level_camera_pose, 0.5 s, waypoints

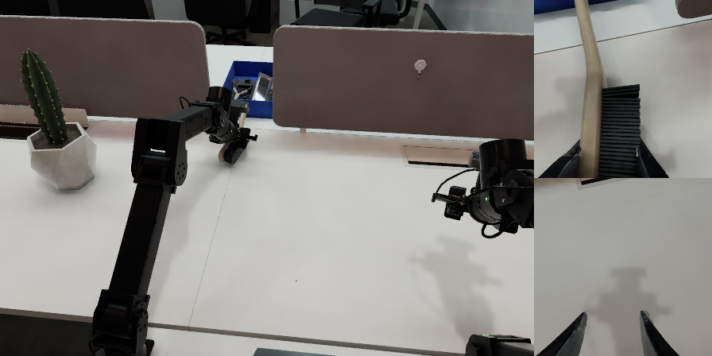R 398 530 509, 22 78 59, 94 0 -35, 49. L -94 660 932, 22 76 61, 94 -1 -34, 42. Camera 698, 0 65 76, 100 0 0
R599633377522578559594500465049 L477665483522576561594499466042

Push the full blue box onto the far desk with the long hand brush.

R600632377522578559593500465050 L465662436522576561594500467000
